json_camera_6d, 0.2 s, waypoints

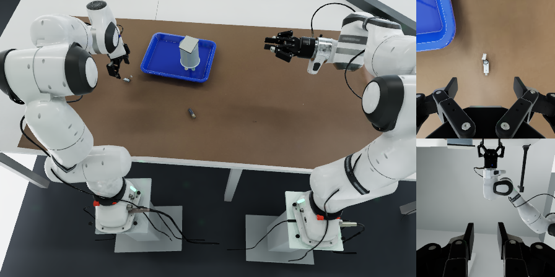R 222 -353 1032, -99 -14 6, -15 89 -44, 30. L -386 -308 1265, -1 45 89, -32 85 -43, 87. Camera 1073, 1 -44 -90
{"right": {"position": [0.222, -0.353, 1.032], "rotation": [-0.011, 0.439, 0.899, -0.151, 0.888, -0.435], "gripper": 0.030}, "left": {"position": [-0.386, -0.308, 1.265], "rotation": [0.948, 0.289, -0.134, -0.319, 0.847, -0.425], "gripper": 0.087}}

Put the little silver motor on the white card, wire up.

{"right": {"position": [0.222, -0.353, 1.032], "rotation": [-0.011, 0.438, 0.899, -0.151, 0.888, -0.435], "gripper": 0.030}, "left": {"position": [-0.387, -0.299, 1.282], "rotation": [0.948, 0.288, -0.134, -0.318, 0.847, -0.426], "gripper": 0.060}}
